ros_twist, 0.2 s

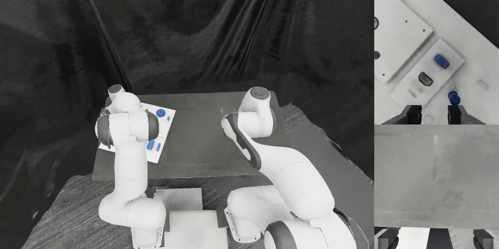R 334 -243 316, 2 1 -100, -1 -100 -1, 78. L 592 372 61, -2 0 -100, 92 39 -2, 26. Camera -95 38 1197, 47 -3 -88, -7 -100 -1

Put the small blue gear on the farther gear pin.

right_twist: {linear: {x: 0.000, y: 0.000, z: 0.000}, angular: {x: 0.00, y: 0.00, z: 0.00}}
right_gripper: {position: 0.078}
left_twist: {linear: {x: 0.010, y: -0.043, z: -0.002}, angular: {x: 0.00, y: 0.01, z: -0.66}}
left_gripper: {position: 0.034}
